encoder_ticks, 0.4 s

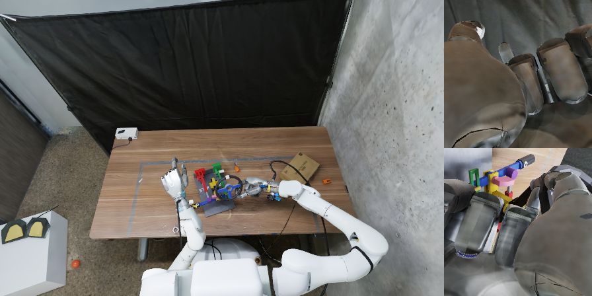R joints -6 -88 -67 -128 57 -9 22, 407 -74 254, -47 79 -40, -82 -22 53, 9, tips -37 -154 228, -36 -170 229, -13 -144 130, 6 -146 130, 25 -150 123. L joints 63 15 35 -138 97 57 -7, 522 190 385, 91 2 -41, 30 66 69, 26, tips -36 145 235, -35 177 234, -12 143 138, 9 144 134, 28 149 125. Camera -86 2 1391, 56 -1 -83, -4 -100 -2
1976,1044,1289,594,2698,1950,2302,9,-37,-154,228,-36,-170,229,-13,-144,130,6,-146,130,25,-150,123,2764,2222,2451,475,3153,2697,1973,26,-36,145,235,-35,177,234,-12,143,138,9,144,134,28,149,125

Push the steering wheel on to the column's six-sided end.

1342,1040,1943,613,2670,1974,2341,0,-37,-154,228,-36,-170,229,-13,-144,130,6,-146,130,25,-150,123,2764,2222,2451,475,3153,2697,1973,29,-36,145,235,-35,176,234,-12,143,138,9,144,134,28,149,125
